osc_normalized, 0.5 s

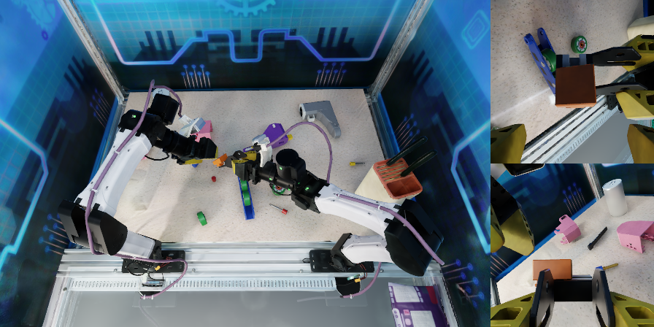R 255 21 234, 51 83 -22, 73 -55 -40, 40. L 250 115 257, 3 -67 -74, -21 -73 65, 71. Camera -164 -8 951, 49 1 -87, 0 -100 -2

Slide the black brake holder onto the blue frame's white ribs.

[0.060, -0.078, -0.069, -0.006, 0.421, -0.186, 0.42, 0.016, -0.079, -0.086, 0.054, -0.277, -0.075, -0.92]
